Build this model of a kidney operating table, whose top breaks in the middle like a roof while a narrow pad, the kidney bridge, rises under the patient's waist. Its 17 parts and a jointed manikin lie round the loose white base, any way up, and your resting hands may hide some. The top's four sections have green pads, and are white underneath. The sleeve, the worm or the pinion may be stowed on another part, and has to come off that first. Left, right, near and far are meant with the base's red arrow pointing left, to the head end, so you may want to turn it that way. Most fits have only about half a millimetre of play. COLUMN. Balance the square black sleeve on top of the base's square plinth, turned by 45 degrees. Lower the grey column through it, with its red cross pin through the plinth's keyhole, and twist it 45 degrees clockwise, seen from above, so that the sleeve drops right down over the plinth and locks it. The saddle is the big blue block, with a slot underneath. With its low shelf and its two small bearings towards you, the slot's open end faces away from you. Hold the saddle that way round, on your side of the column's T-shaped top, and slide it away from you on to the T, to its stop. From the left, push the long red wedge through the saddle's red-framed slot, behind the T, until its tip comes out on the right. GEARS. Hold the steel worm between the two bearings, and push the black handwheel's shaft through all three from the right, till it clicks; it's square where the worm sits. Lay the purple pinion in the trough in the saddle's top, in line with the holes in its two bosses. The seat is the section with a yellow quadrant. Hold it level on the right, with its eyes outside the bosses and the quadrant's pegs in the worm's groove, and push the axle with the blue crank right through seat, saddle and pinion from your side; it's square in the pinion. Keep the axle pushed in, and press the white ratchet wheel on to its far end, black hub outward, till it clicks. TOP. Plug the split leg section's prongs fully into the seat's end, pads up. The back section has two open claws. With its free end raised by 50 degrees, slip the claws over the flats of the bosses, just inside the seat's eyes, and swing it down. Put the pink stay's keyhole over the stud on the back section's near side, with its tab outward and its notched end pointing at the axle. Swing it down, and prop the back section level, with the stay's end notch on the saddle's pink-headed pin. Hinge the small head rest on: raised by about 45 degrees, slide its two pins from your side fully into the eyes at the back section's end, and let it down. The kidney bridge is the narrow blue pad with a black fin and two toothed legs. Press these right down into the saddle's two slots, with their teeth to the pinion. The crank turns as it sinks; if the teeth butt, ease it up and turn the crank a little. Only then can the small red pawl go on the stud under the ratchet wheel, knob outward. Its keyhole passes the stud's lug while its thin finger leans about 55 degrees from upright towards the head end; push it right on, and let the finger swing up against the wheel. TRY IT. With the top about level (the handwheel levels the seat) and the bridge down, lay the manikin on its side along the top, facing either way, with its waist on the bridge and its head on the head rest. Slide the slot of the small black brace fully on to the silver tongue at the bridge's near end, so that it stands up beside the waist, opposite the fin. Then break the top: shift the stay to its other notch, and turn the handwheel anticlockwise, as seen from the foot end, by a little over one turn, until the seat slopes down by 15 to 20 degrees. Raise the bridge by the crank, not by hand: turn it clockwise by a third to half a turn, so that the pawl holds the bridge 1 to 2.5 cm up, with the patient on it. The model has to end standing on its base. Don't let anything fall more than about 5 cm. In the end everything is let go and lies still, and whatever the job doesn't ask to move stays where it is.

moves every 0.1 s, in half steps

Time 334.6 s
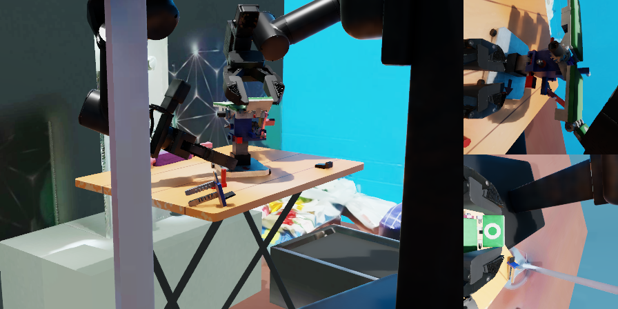C512 R515539560522551417403500474053e578475612 L500575579579541546550502413020e467492495

Re499490504 L499512494
Re499490504 L499512494
L499512492
L499512492
L499512492
L499512492
L499512492
L499512492
R494500498 L499512492
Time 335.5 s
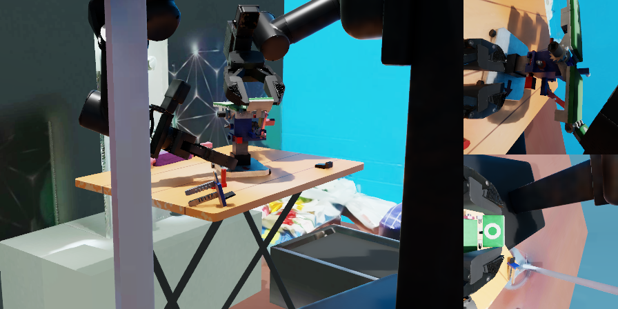C512 R515539560522552417403500474053e577474613 L500575580579541546550503413020e467492495

R490500497 L499512492
R488500496 L499512492
R488500498 L499512492
R488498498500500500490 L499512492
R487498497 L499512492
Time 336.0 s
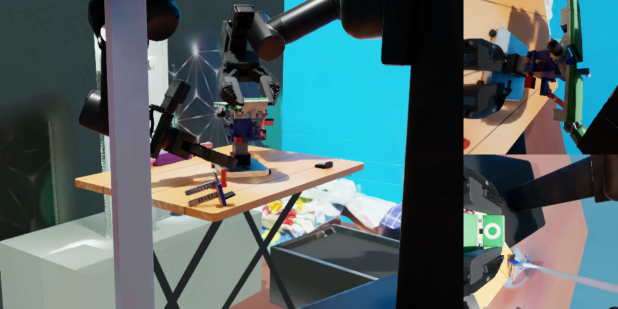C512 R513539559522552417403500474053e575474611 L500575580579541546550503413020e467492495

R491498498 L499512492
R496500499 L499512492
R500500500 L499512492
L499512492
L499512492
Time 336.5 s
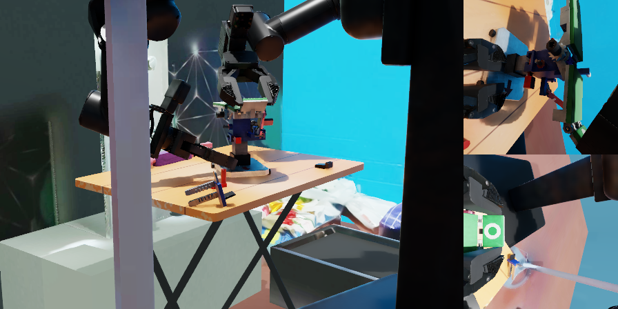C512 R512539559523552417403500474053e574473611 L500575580579541546550503413020e467492495

L499512492
L499512492
R500504497516498503490 L499512492
R501508496532498508490 L499512492
R501508498540498511490 L499512492
R503506497538498510490 L499512492
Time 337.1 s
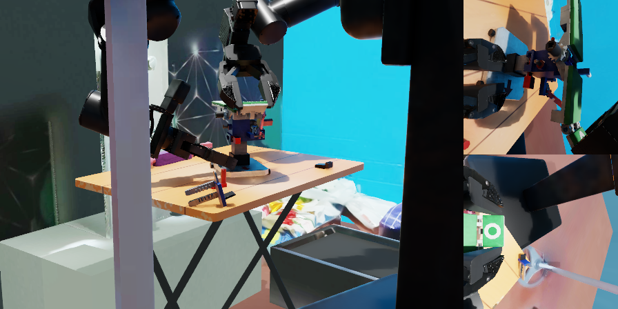C512 R512542558519569430403501474053e577465616 L500575580579541546550503413020e467492495

R503508497539496509490 L500512490
R504508498539496509490 L500512490
R503508500538498510490e500464510 L500512490
R503508500538498510490e496470505 L500512490
R501508498538498510490 L500512490
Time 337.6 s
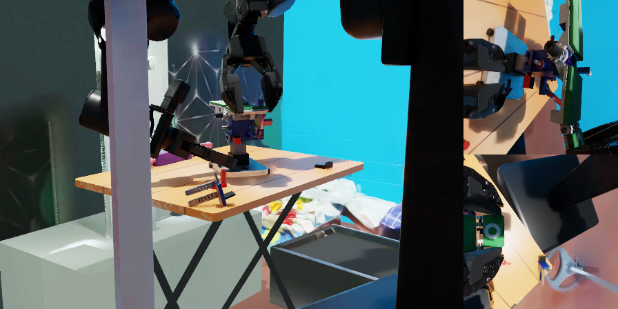C512 R512544558514590458404502474054e576455619 L500575580579541547550503413020e467492496

R501508498538496510490 L500512490
R503506500523496506490 L500512490
R502504501509498502490 L500512490
L500512490
L500512490
